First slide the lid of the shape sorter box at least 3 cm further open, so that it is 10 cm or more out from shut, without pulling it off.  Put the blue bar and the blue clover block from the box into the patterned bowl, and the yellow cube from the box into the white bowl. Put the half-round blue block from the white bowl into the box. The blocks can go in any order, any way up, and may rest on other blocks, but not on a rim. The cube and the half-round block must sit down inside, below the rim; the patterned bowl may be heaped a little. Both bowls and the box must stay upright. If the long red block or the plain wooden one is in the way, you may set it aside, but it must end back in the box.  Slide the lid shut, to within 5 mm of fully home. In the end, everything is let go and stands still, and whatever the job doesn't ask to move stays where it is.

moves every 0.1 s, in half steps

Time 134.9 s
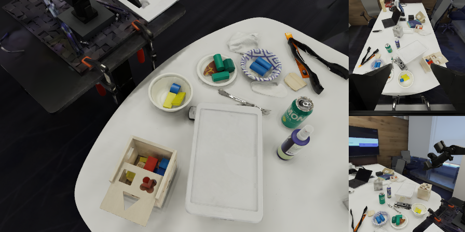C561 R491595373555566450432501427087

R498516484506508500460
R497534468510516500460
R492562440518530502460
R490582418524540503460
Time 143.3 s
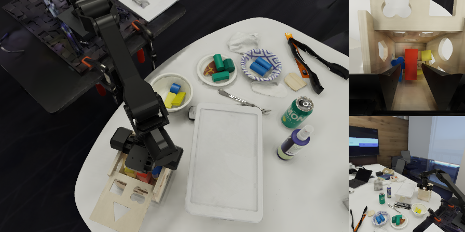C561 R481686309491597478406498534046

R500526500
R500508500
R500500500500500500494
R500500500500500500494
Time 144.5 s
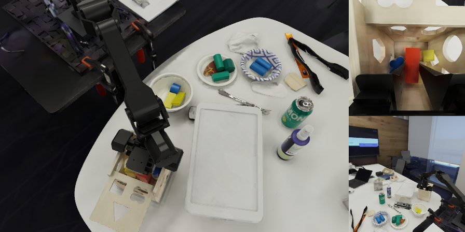C561 R481688310490597478406498534025

R498502500500500500494
R500500500500500500504
hold
hold
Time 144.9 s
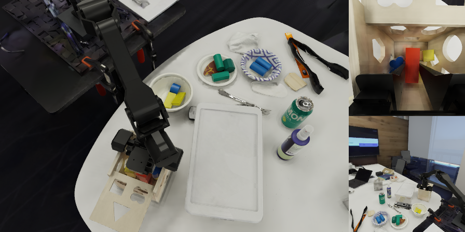C561 R481688310490597478406498534025

hold
R492494492504500490500
R486486484511498480500
R488494486508498484500
R498506496504498496500
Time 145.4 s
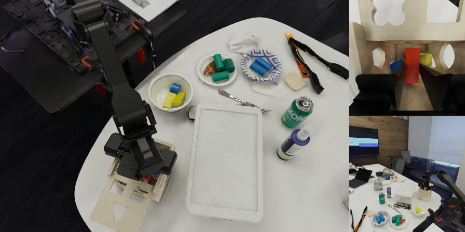C561 R479687307499599483406505533025

R506512512504500502500
R507504522508500502500
R505502528510500504500
R507502528510500504500
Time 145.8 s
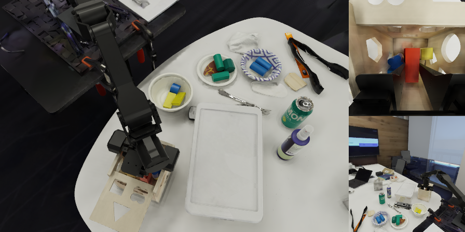C561 R480688311497599488405501533026

R502474512496502508500
R496444494484502510500
R486414484482502508500
R482394482486500502500
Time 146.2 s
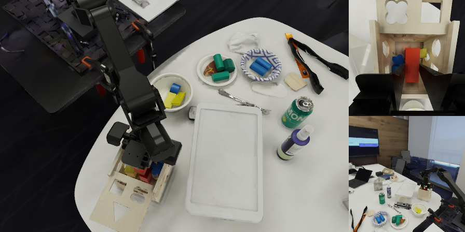C561 R480676310492598480406499533026

R477404479488492502500
R471418471488484502500
R467452455484458506500
R466478443482438510500
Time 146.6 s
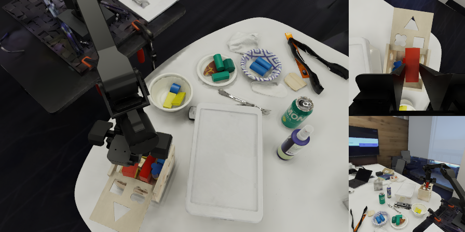C561 R474662303495595469401500514026

R464496437480426511500
R462500435480426509500
R462498433480426509500
R462498433480426509500
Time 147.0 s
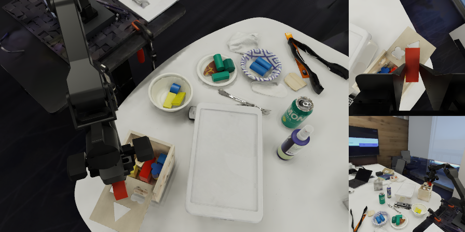C561 R467663291508591459405495469026

R473510451488446508500
R483518468492466506500
R494528486498486502500
R500534496502496502500
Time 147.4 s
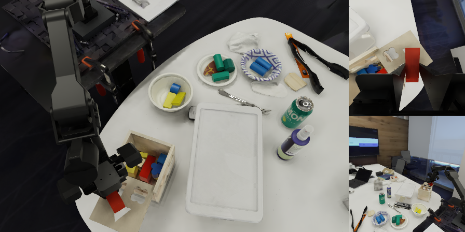C561 R463667284517589458418490444026

R500522500
R500504498
R500506502502500500517
R500504502500500500517
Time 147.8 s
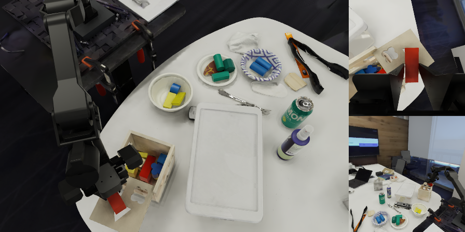C561 R463669284517589459418490444038

R500504502500500500511
hold
hold
hold
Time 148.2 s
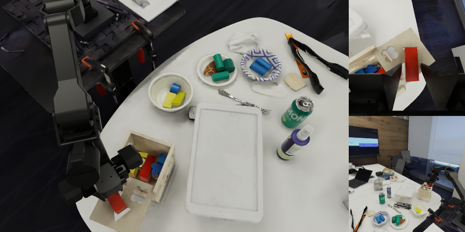C561 R463669284517589459418490444042

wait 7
R498484498
R498470500498500500500
R512462516502514496494
R523464533506528494494
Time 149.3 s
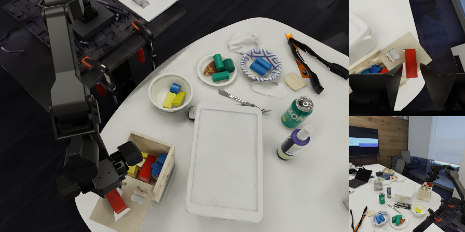C561 R464663286516589458414492449035

R541486555516546490488
R550502567522560489488
R552510573524566489488
R552510575524566489490
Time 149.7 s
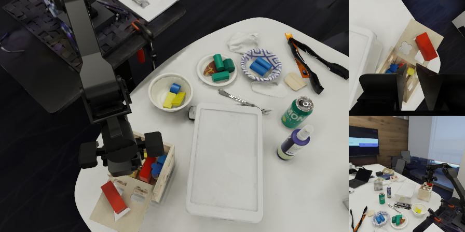C561 R474663299505594467401501487014

R552510575526566489489
R552508573526566489494
R540506557520552491500
R529504541514536494500
